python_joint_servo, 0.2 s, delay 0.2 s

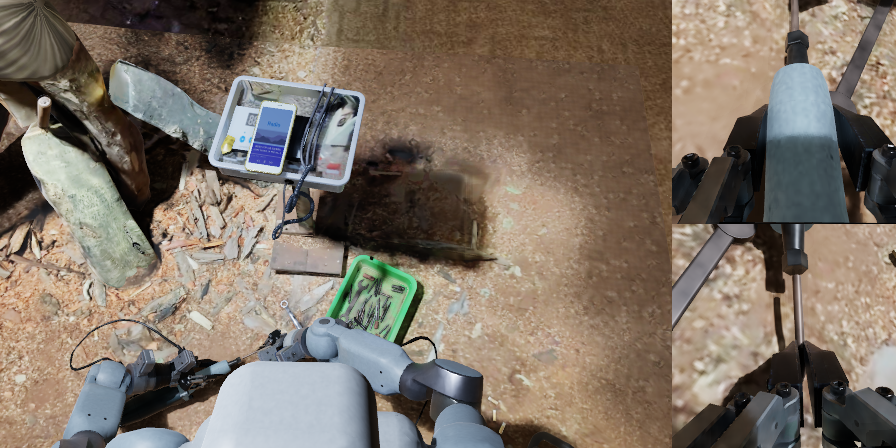R joints -35 82 -49 56 -24 3 -26, 328 191 20, 7 65 -76, 81 41 42, 5. L joints 65 -51 -8 -45 -17 -22 64, 275 298 20, 22 -75 -62, -85 -46 26, 38. Camera 5 -46 1545, 42 2 -91, 2 -100 -1
right.servo_j([-0.616, 1.426, -0.852, 0.984, -0.417, 0.052, -0.457])
right.gripper.move(0.005)
left.servo_j([1.136, -0.883, -0.147, -0.777, -0.304, -0.391, 1.111])
left.gripper.move(0.038)

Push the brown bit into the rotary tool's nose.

right.servo_j([-0.620, 1.435, -0.855, 0.982, -0.420, 0.047, -0.456])
right.gripper.move(0.000)
left.gripper.move(0.020)
